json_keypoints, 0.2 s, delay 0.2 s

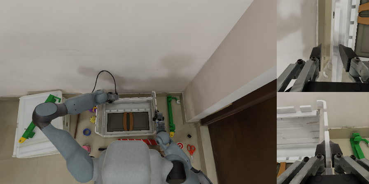R 417 -199 283, 85 4 -53, 5 -100 0, 9. L 520 164 291, 31 -20 -93, -95 -6 -31, 31. Camera 65 -25 1568, 37 -1 -93, 0 -100 2
{"right": {"points": [315.6, -203.7, 345.8, 416.7, -184.2, 282.5, 418.2, -212.8, 282.5]}, "left": {"points": [482.1, 187.9, 403.0, 495.5, 162.9, 283.7, 543.8, 165.8, 299.3]}}

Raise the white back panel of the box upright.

{"right": {"points": [315.6, -203.8, 345.8, 417.0, -188.6, 282.5, 418.0, -208.6, 282.5]}, "left": {"points": [509.4, 191.8, 406.0, 519.0, 167.3, 286.4, 566.8, 170.2, 299.9]}}
